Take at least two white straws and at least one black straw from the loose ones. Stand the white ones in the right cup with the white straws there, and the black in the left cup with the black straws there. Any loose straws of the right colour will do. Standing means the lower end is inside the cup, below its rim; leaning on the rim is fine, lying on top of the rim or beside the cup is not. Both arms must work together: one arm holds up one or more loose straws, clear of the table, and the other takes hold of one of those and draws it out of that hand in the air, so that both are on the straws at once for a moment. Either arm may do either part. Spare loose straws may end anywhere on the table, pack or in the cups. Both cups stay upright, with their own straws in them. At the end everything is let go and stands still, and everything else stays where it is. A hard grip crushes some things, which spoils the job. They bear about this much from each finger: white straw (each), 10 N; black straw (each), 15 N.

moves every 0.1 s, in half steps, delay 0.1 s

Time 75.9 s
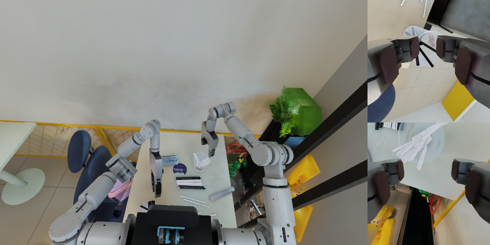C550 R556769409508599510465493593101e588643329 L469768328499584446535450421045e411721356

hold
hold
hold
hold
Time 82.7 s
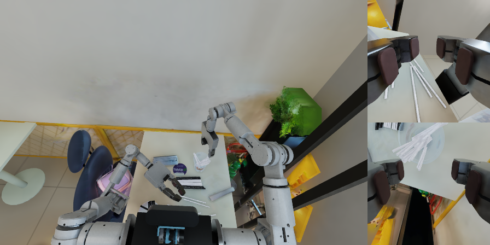C550 R556769409508599510465493593101e588643329 L509789330578524442453463420045e392776321

L499558530518480475500e476540429
L493562530517480482500e478534434
L490560531517480484500e480530435
L486560524518480486500e481526438
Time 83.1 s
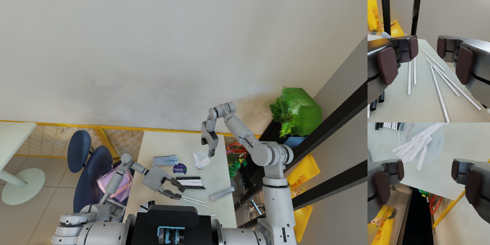C550 R556769409508599510465493593101e588643329 L509800337589517458460483410046e387784307

L483560521518482491500e482522440
L481556517516484494500e484516448
L482550516513486495500e486512456
L482544509511488496500e489510462
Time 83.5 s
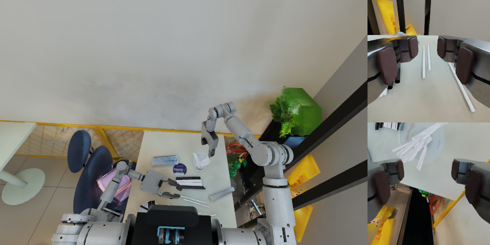C550 R556769409508599510465493593101e588643329 L506812342595515472472498404046e384788296

L485534508509492500500e492508470
L488524506506494501500e494504480
L494514504e495502487
L496506500e498502495
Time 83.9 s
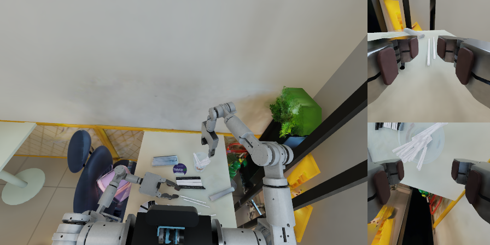C550 R556769409508599510465493593101e588643329 L503819344596515478477504403044e382789290

L498502499
hold
hold
hold
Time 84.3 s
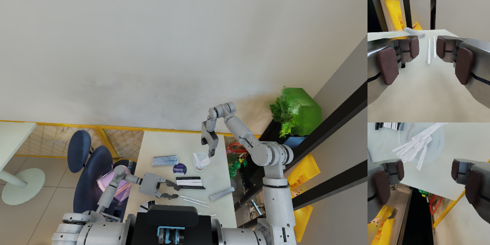C550 R556769409508599510465493593101e588643329 L503819344596515478478504403043e382790290

hold
hold
hold
hold
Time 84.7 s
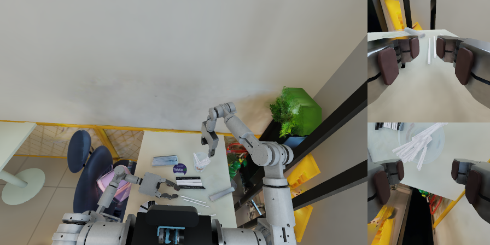C550 R556769409508599510465493593101e588643329 L503819344596515478478504403045e382790290

hold
hold
hold
hold
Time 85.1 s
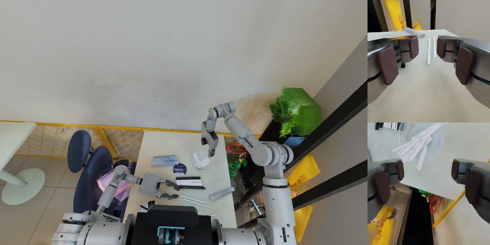C550 R556769409508599510465493593101e588643329 L503819344596515478478504403046e382790290

hold
hold
hold
hold
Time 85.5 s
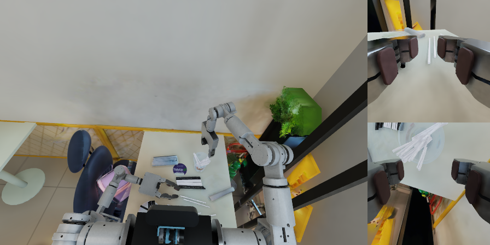C550 R556769409508599510465493593101e588643329 L503819344596515478478504403046e382790290

hold
hold
hold
hold
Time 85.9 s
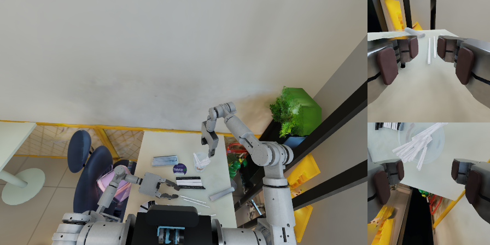C550 R556769409508599510465493593101e588643329 L503819344596515478478504403044e382790290

hold
hold
hold
hold
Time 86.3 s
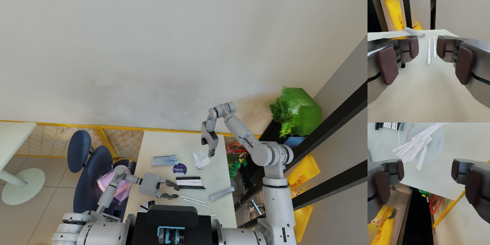C550 R556769409508599510465493593101e588643329 L503819344596515478478504403044e382790290

hold
hold
hold
hold
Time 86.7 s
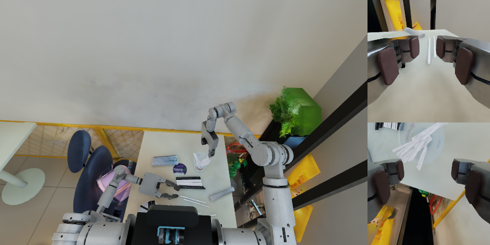C550 R556769409508599510465493593101e588643329 L503819344596515478478504403044e382790290

hold
hold
hold
hold
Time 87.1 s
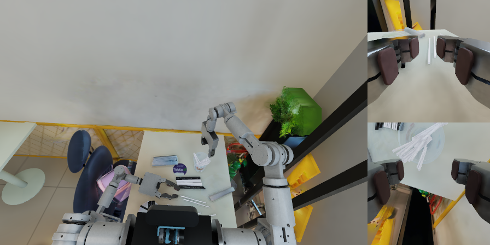C550 R556769409508599510465493593101e588643329 L503819344596515478478504403045e382790290

hold
hold
hold
hold
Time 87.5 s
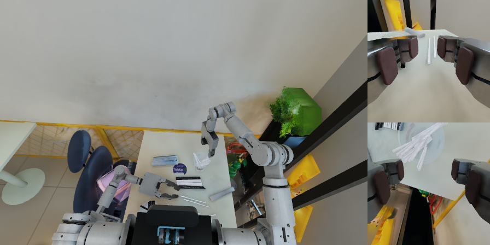C550 R556769409508599510465493593101e588643329 L503819344596515478478504403047e382790290

hold
hold
hold
hold
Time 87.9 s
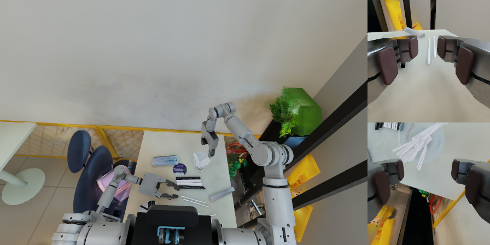C550 R556769409508599510465493593101e588643329 L503819344596515478478504403045e382790290

hold
hold
hold
hold
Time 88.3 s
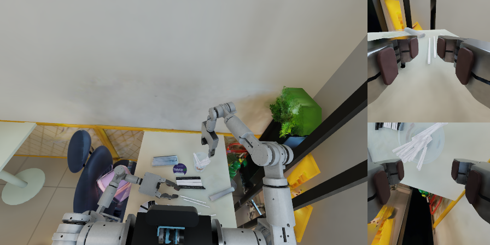C550 R556769409508599510465493593101e588643329 L503819344596515478478504403044e382790290

hold
hold
hold
hold
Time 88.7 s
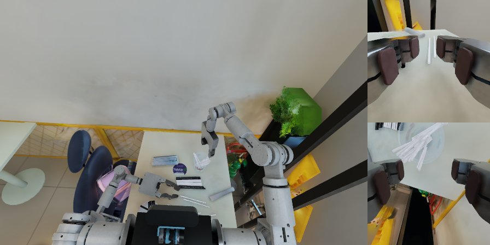C550 R556769409508599510465493593101e588643329 L503819344596515478478504403044e382790290

hold
hold
hold
hold
